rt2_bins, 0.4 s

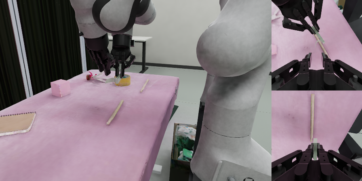R 399 4 181, -7 33 -94, -97 -23 -1, 9. L 414 108 224, 9 -46 -89, -91 32 -26, 26. Camera 65 721 399, 32 -88 -35, -94 -35 1

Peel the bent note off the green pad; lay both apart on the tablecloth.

0 128 129 128 128 128 128 255 128 128 127 128 128 128 176
